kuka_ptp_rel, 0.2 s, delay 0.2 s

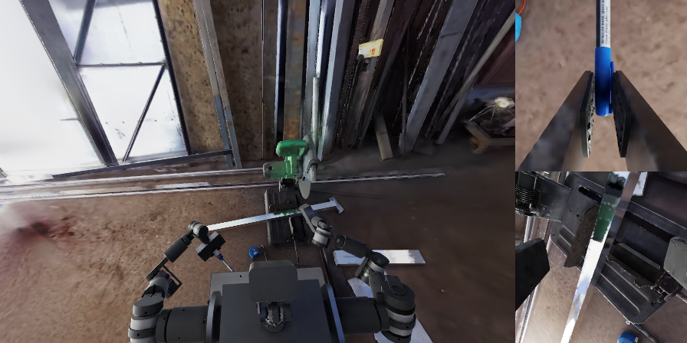R joints 140 -71 24 96 22 -79 -53, 520 -251 275, 60 9 -79, -69 -45 -57, 86. L joints -115 -72 136 -79 -54 86 102, 355 274 117, -25 -32 -91, -68 73 -7, 11. Camera -47 22 1396, 64 0 -77, -4 -100 -3

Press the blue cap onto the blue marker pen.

R: PTP_REL {A1 -3.32, A2 -2.78, A3 -2.21, A4 -8.43, A5 -11.38, A6 2.35, A7 11.87}
R: GRIP(86.0)
L: PTP_REL {A1 0.14, A2 -2.05, A3 -0.20, A4 7.11, A5 0.67, A6 -3.98, A7 4.17}
L: GRIP(0.0)
